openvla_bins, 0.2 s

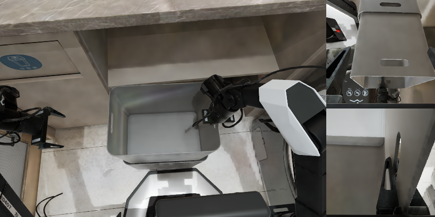R 179 51 782, -5 35 93, 100 -2 7, 4. L -339 75 708, 46 28 84, -10 -93 36, 100. Camera 1183, 0 -37 -93

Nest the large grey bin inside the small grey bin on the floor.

129 134 147 128 125 129 0 128 128 128 128 128 128 254
